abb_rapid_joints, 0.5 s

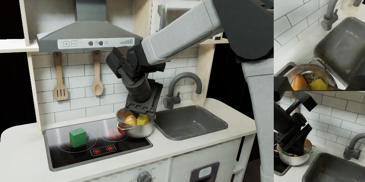R joints 17 112 78 -30 39 53, 437 47 49, 51 -51 -70, -71 -70 -1, 36. Camera -113 341 394, 83 -40 -38, -42 -91 5
MoveAbsJ [16.7,112.2,78.0,-29.7,39.2,53.0], vmax, fine, tool0;
g_MoveTo 35.8;

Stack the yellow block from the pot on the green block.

MoveAbsJ [17.4,105.6,78.2,-30.5,39.3,51.7], vmax, fine, tool0;
g_MoveTo 0.0;
